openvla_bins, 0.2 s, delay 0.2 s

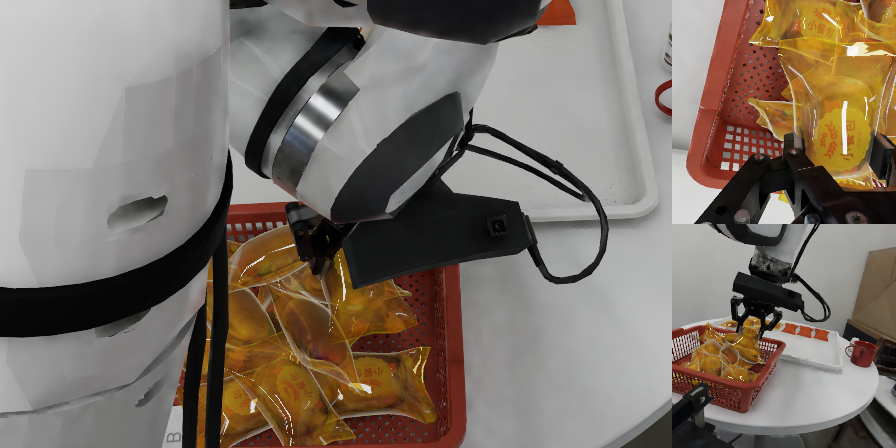R 11 30 924, -17 53 83, -94 18 -30, 49. Camera 855, -12 -64 -76

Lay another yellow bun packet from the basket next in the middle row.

125 94 146 126 139 131 26
